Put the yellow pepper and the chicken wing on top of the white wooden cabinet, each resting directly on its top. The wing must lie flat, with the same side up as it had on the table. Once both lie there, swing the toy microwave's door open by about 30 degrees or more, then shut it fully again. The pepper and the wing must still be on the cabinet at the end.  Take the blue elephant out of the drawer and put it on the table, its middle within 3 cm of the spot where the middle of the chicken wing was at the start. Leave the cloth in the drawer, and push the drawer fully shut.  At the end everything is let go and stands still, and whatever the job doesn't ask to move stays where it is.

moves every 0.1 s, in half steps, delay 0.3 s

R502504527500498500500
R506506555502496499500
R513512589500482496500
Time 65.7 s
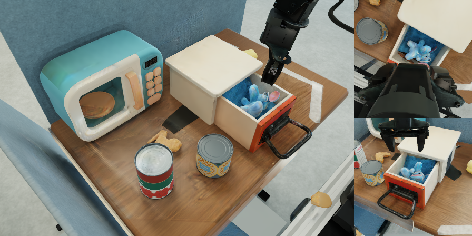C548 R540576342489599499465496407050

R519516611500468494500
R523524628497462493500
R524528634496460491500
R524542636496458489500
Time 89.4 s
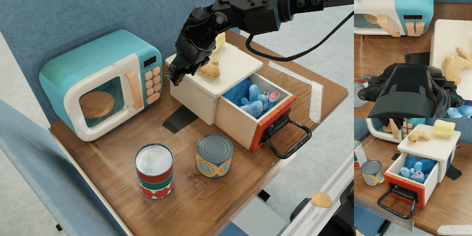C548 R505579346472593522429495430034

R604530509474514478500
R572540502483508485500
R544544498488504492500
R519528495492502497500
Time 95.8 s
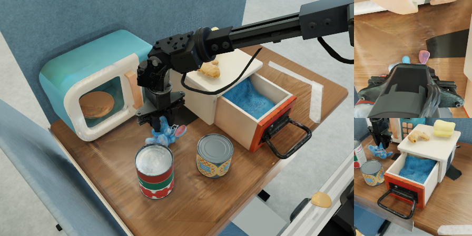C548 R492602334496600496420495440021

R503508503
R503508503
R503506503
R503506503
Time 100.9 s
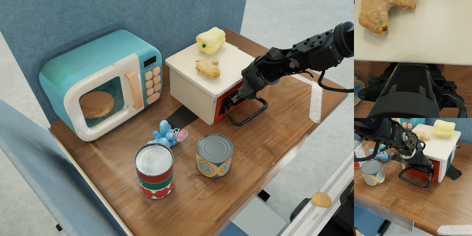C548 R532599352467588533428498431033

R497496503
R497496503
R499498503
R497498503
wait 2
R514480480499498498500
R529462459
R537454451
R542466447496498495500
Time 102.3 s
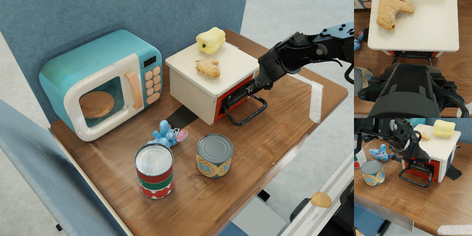C548 R536588348464586536427498432033

R511516483493500494500
R509518484493498494500
R506512489496498495500
R504506494
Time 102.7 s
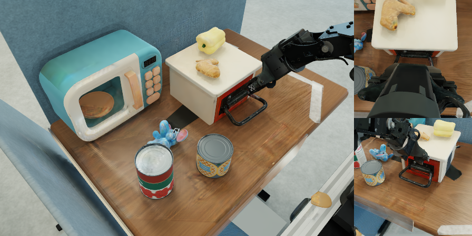C548 R537588347464586536427498431033

R502504495
hold
hold
hold
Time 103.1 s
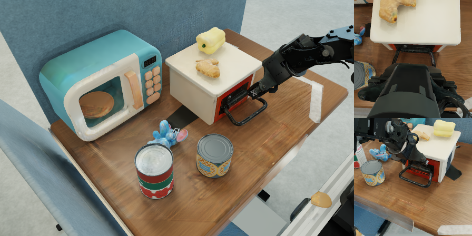C548 R538589346465587534428498431033

hold
hold
hold
hold
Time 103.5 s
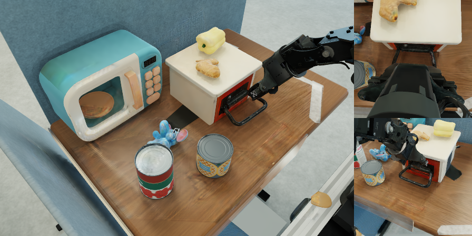C548 R538589345465587534428498431033

hold
hold
hold
hold
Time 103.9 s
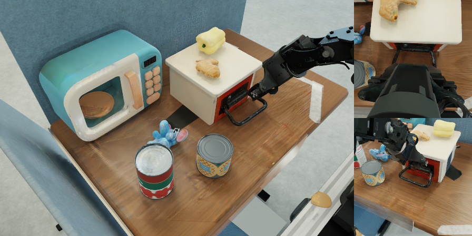C548 R538589345465588534428498431033

hold
hold
hold
hold
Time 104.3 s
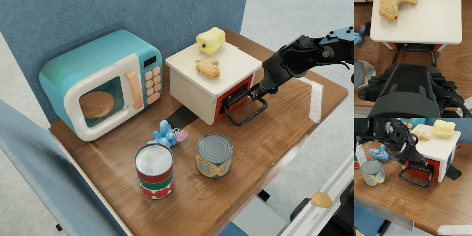C548 R538589345465588534428498431033

done
